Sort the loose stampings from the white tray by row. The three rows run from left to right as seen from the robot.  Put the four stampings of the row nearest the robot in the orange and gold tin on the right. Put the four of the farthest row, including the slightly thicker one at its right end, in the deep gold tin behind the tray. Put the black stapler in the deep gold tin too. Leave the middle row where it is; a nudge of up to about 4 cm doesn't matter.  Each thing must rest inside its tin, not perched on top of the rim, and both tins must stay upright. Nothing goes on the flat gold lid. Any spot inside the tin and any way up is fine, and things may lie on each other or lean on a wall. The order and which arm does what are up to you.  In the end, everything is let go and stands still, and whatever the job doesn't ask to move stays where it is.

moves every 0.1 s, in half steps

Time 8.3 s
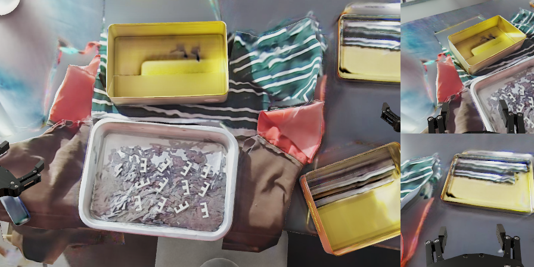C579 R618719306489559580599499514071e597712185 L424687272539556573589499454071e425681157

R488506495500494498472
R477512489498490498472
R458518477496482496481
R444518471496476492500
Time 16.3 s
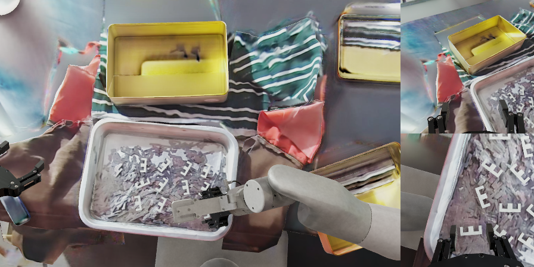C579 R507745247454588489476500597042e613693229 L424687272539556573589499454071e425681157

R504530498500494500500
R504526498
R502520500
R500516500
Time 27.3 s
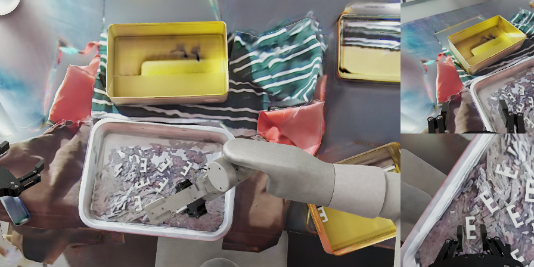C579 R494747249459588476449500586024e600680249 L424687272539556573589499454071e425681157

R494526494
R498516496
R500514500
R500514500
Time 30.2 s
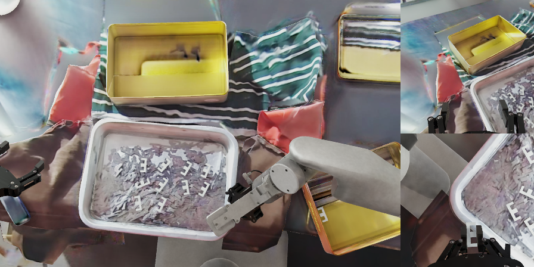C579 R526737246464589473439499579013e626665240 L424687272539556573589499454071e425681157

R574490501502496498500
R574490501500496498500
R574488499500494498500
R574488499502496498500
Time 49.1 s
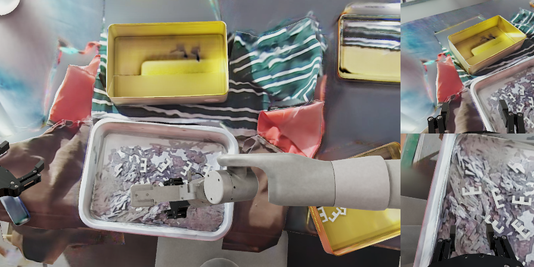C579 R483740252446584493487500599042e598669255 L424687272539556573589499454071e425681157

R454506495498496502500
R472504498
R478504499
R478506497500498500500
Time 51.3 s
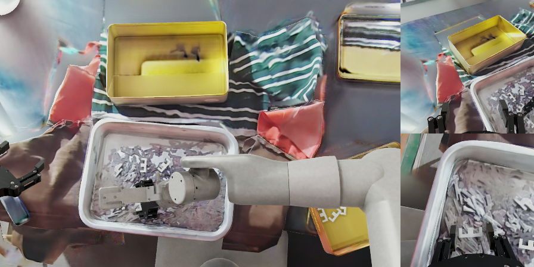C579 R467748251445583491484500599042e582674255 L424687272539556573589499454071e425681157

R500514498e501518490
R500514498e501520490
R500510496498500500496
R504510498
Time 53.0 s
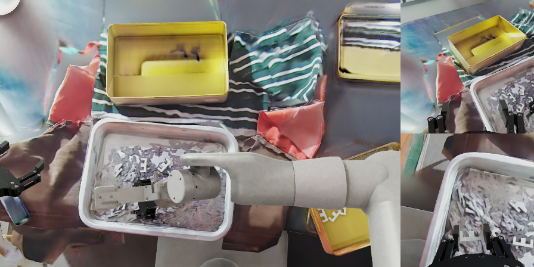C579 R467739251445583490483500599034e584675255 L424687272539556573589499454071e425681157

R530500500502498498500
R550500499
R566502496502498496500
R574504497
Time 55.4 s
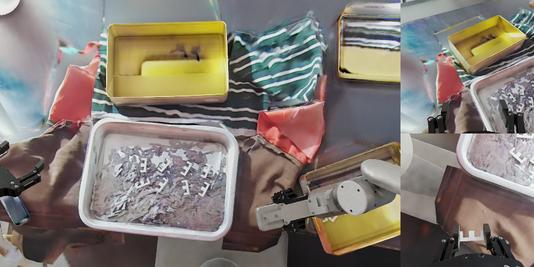C579 R547733245456589487471499596034e645648219 L424687272539556573589499454071e425681157

R572492497
R572492497500500496500
R572494497500498496500
R570500498
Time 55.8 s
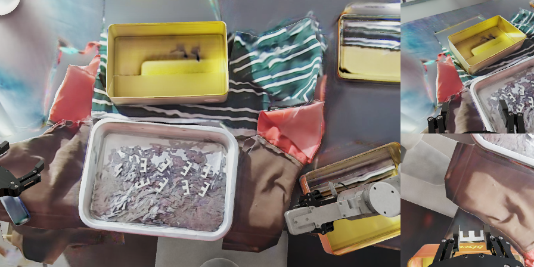C579 R563731243458590486468500595034e649644205 L424687272539556573589499454071e425681157

R572506499502500498500
R568520498502500496500
R560530496
R538524494
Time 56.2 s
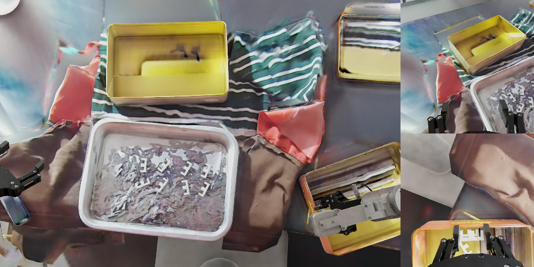C579 R575735243460591487467499594034e651644196 L424687272539556573589499454071e425681157

R522528495498500498500
R514536497
R512536495498498498500
R510530495
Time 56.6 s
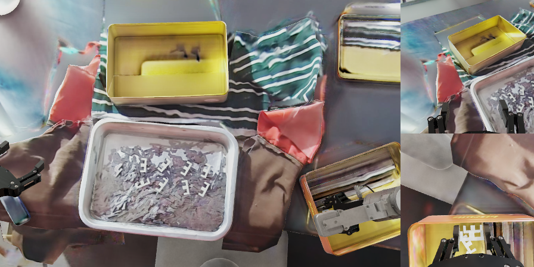C579 R578741243461591487467500594034e651644197 L424687272539556573589499454071e425681157

R504518498
R502514496
R502516498
R502518498500498498500
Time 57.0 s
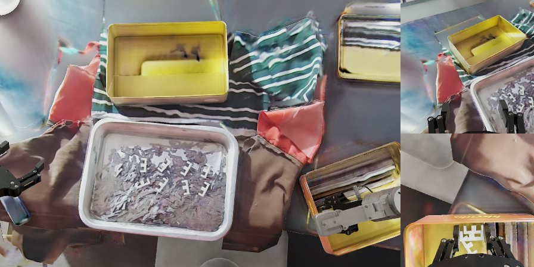C579 R579744243461591486467500594034e650645198 L424687272539556573589499454071e425681157

R500516498
R500514496
R502510496
R500504498500500500510
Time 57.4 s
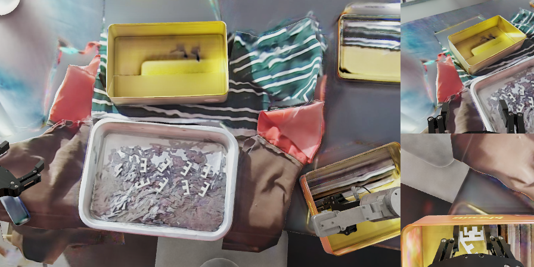C579 R579746243462591486466500594035e650645199 L424687272539556573589499454071e425681157

R500502500500500500510
R500496498500498500507
R500492498
R500494500
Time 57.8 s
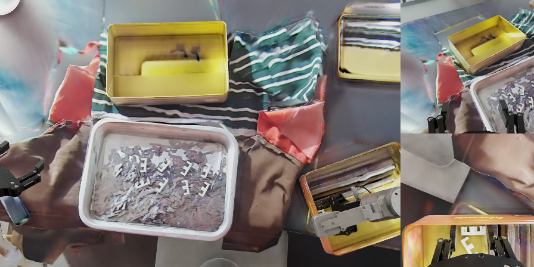C579 R579745243462591486466500594042e650645199 L424687272539556573589499454071e425681157

hold
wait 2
R500488500
R502476500
R504460504500502500527
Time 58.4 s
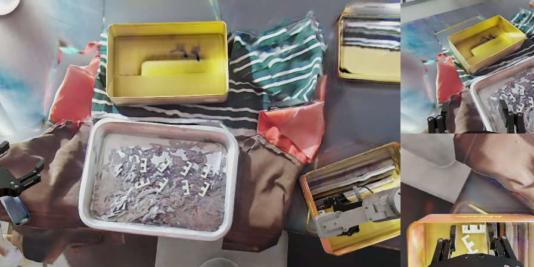C579 R579743242462591486465500594042e650645198 L424687272539556573589499454071e425681157

R506450506500502500527
R506446508502500500518
R508446507502500500505
R504468506
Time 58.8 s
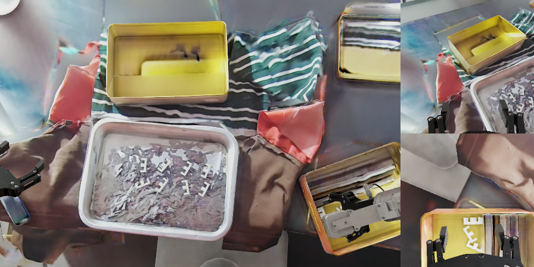C579 R580732243462591485465500594069e651643192 L424687272539556573589499454071e425681157

R502490506
hold
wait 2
L498504498498498500492
L494510496498494500492
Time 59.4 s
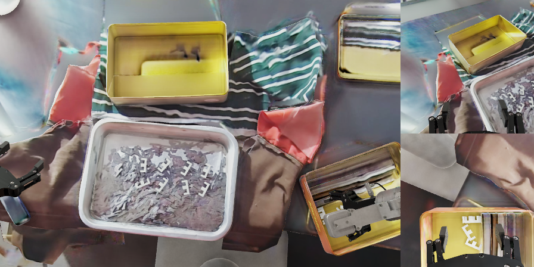C579 R580731243462591486465500594069e651643192 L423687272538557573589499455066e425681156

L490518493496490500494
L489524489494488498500e510476471
L489526489494488498500e508472469
L489528485490488501500
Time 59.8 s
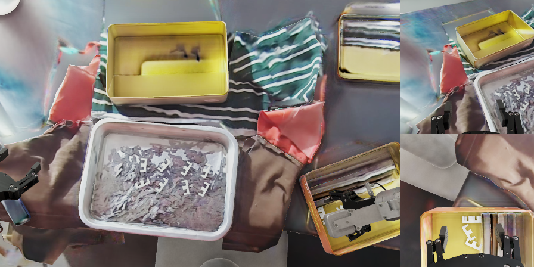C579 R580731243462591486465500594069e651643192 L421691270532559574592497462063e427678152

L491524489492486501500
L489524489494486500500
L489526489494488498500
L489526489494488498500
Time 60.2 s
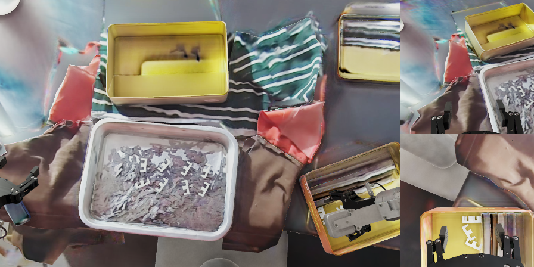C579 R580731243462591486466500594069e651643192 L418696268524563574596495473063e430679150

L489524489494486500500
L491524489494486500500e511492485
L491524491494488498500e509488485
L491528487492488499500
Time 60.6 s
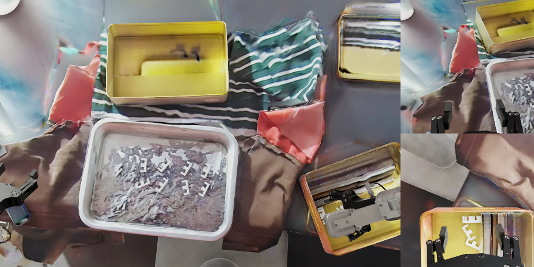C579 R580731243462591486466500594069e651643192 L415701266517566573598494483063e433679148

L489526489492488499500
L489524491494488498500
L489522491494486500500
L491524489494486500500e511496489
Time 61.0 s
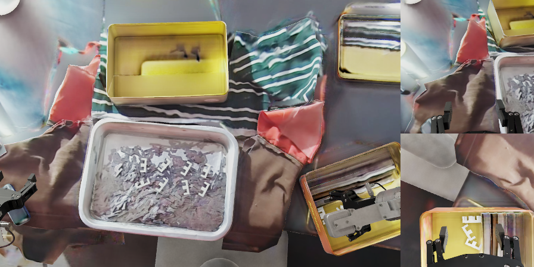C579 R580731243462591486466500594069e651643192 L412706263511569571599493492063e436680147

L491524491494488498500e507490490
L491526489492488499500
L489524489494488498500
L491522491496488498500
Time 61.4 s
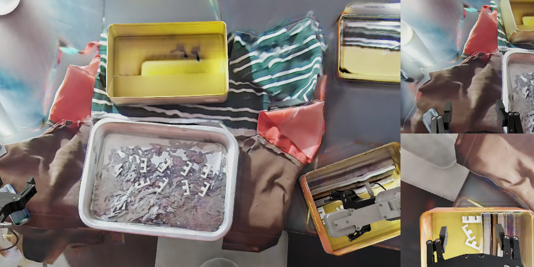C579 R580731243462591486466500594069e651643192 L410711261504572569600492502063e437679146

L489524489494486500500
L491524491494486500500e503492492
L492524493494488498500e499488492
L491526487492490499500
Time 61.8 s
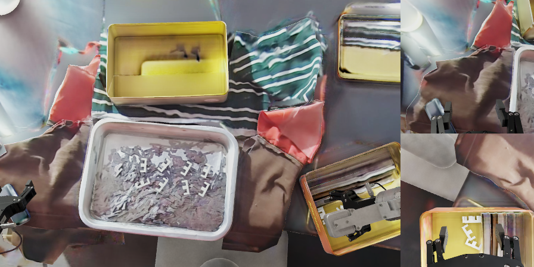C579 R580731243462591486466500594069e651643192 L407715259498575566599493512063e439679145

L489524489494488498500
L489524491494486498500
L489524491494486498500e502496498
L489524491494486500500e498490494
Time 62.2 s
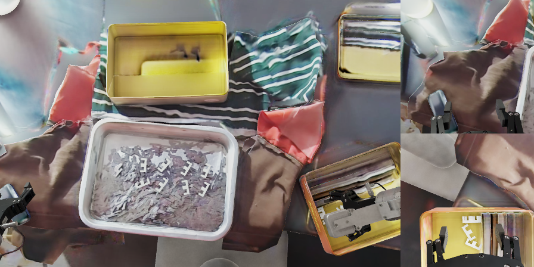C579 R580731243462591486466500594069e651643192 L404721257491578562597493523063e440682145

L487528487492488501500
L491526489494488498500
L489524489494486498500
L489524491494486498500e498500500
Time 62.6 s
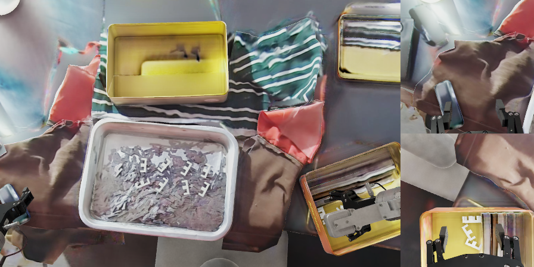C579 R580731243462591486466500594069e651643192 L402725255486581557595495531063e442684146

L490524493496488498500e494492498
L487526487492488501500
L489526489494486498500
L492524493496488498500e498504504
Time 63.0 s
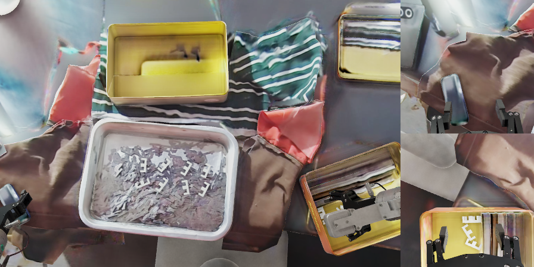C579 R580731243462591486466500594069e651643192 L399730253480583552591496541063e442686147

L496516494496492498500e486482493
L494514492494494500500
L490516493496492500500
L494516494498492498500
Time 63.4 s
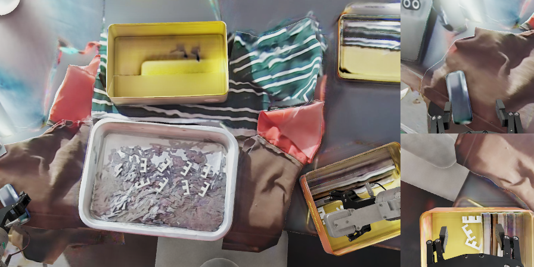C579 R580731243462591486466500594069e651643192 L397733251477585548588497547063e441685147

L496516492496492498500e488486497
L496516492496492498500e480478493
L491516491494494500500
L494514494496496500500
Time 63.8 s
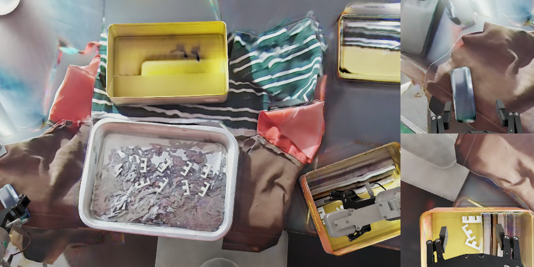C579 R580731243462591486466500594069e651643192 L396736250475586545586498551063e440683147

L496510496498496500500e482480495
L496510494498494500500e475472492
L495512490496496500500
L496510494496496498500
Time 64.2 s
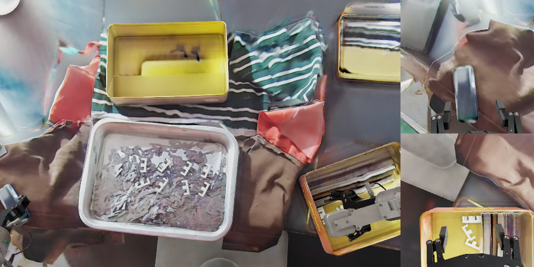C579 R580731243462591486466500594069e651643192 L395738249474587542584499554063e437680146

L496508496e476474498
L498506500498498500500e468462494
L496510492
L498508496498498500500
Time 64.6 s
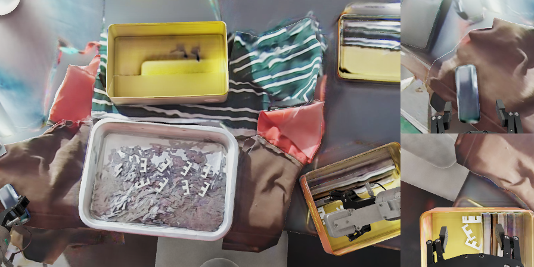C579 R580731243462591486466500594069e651643192 L394739249473587541583499556063e433676146

L498506496e482474497
L498506496498496500500e476468498
L495510490
L498508496498498500500
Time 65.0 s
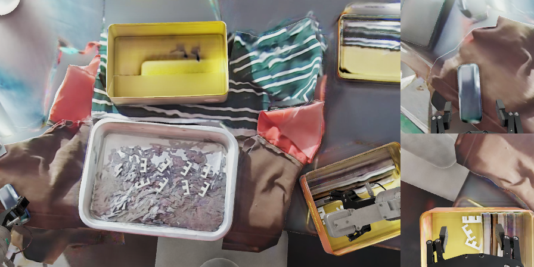C579 R580731243462591486466500594069e651643192 L394740248472588540582500557063e430672146

L496508496498496498500
L496506498e486486503
L496506498498498500500e484482503
L498508494496498500500
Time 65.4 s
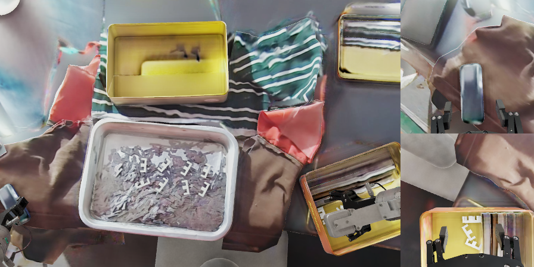C579 R580731243462591486466500594069e651643192 L393741248472588538581500559063e428671146

L500506496
hold
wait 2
L494508506
L491514515
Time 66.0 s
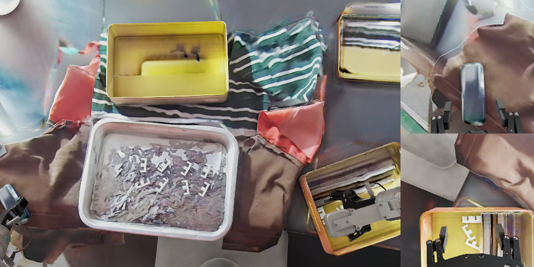C579 R580731243462591486466500594069e651643192 L393742248472589537580500560063e428671147

L491518517502502500500
L491520515
L493522510500502500500
L495520510
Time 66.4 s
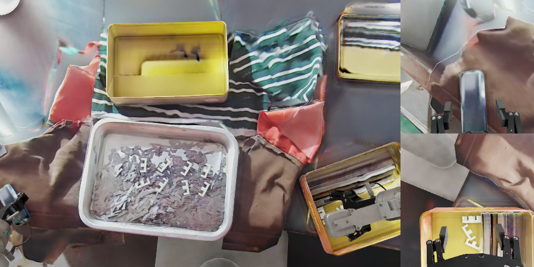C579 R580731243462591486466500594069e651643192 L391746251472588538581500559063e425672150

L496514506
L498514504500502500500
L498516504
L498518502
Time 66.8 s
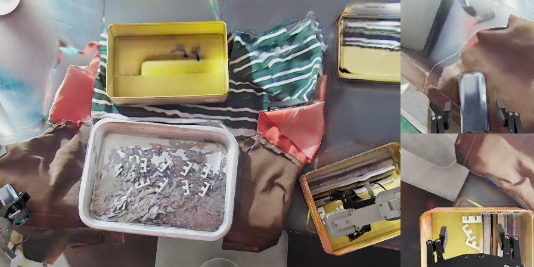C579 R580731243462591486466500594069e651643192 L390749251473588538582500558063e424673151

L500514502
L500512500
L500506500500502500482
L500502500500502500482
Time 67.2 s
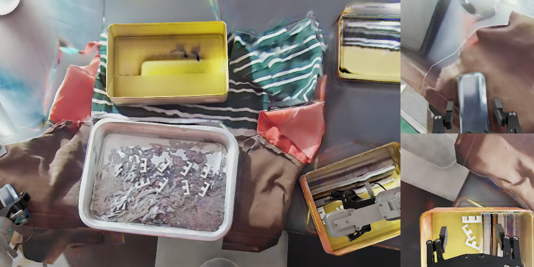C579 R580731243462591486466500594069e651643192 L391751252473588539582500557052e424673151

L500502500500500500473
L498502500500500500482
L500500500500500500489
L500500498500500500490
L500496498500500500490
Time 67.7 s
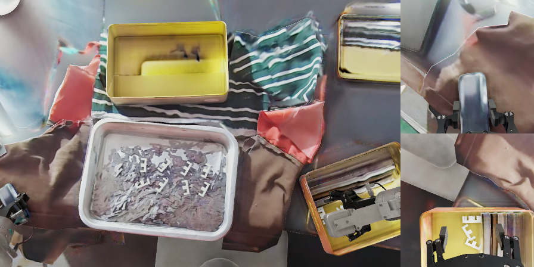C579 R580731243462591486466500594069e651643192 L390751252473588539582500557040e424673151

L500490498
L500480500
L500474502
L500474504
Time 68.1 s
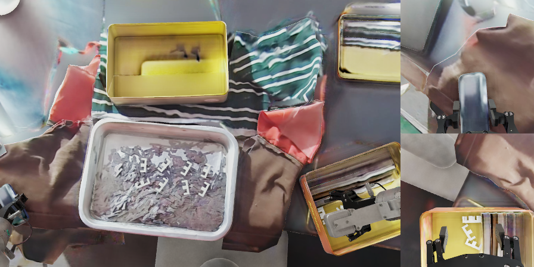C579 R580731243462591486466500594069e651643192 L390749251474589538582500557040e424672151

L500474502
L498482502
L498492502
hold
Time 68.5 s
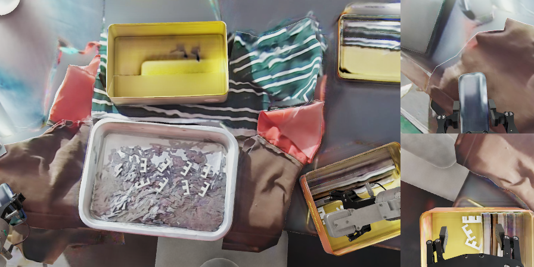C579 R580731243462591486466500594069e651643192 L390746252473588539582500557040e424672150

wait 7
L506498508502502502490
L511498513
L517498519504506500490
L520496525504508500490
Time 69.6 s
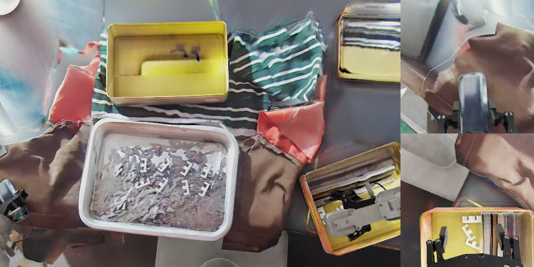C579 R580731243462591486466500594069e651643192 L392745254473587541583500555040e424672151

L519496523504508502490
L522496525504508502490
L522496525504508502490
L520496525506506502490
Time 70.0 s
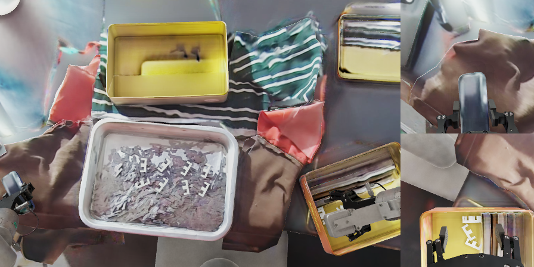C579 R580731243462591486466500594069e651643192 L396744259474586545586499551040e423673152

L521496523506506502490
L521496523504508502490
L522496525504508502490
L520496525504508502490
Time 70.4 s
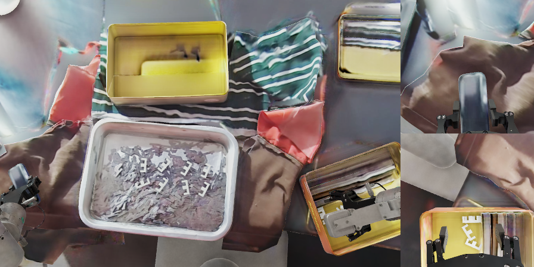C579 R580731243462591486466500594069e651643192 L400743263475584549588499547040e422673153

L522494525504508500490
L520494525506508500490
L520494525506508502490
L521496523504508502490
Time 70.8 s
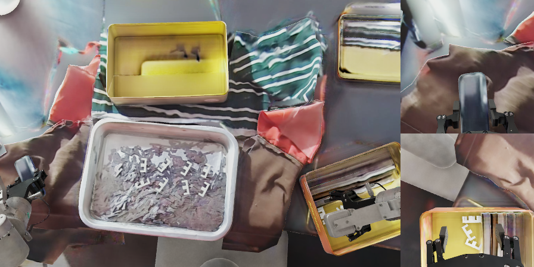C579 R580731243462591486466500594069e651643192 L403742267477582553591498542040e421674155

L522496525504508502490
L522494525504506502490
L522494525506508502490
L522494525506508502490
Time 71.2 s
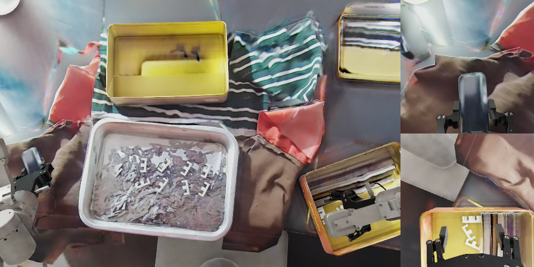C579 R580731243462591486466500594069e651643192 L407741272479580556593498538040e419674157

L521496523504508500490
L520494525504508502490
L517494523504506502490
L519494523504506502490
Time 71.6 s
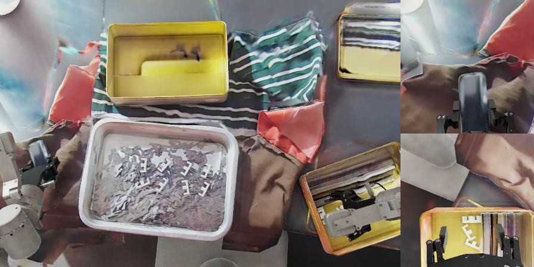C579 R580731243462591486466500594069e651643192 L410740276481579559594498534040e418675159

L522492525506508502490
L522494525506508502490
L521494523504508502490
L521494523504508502490
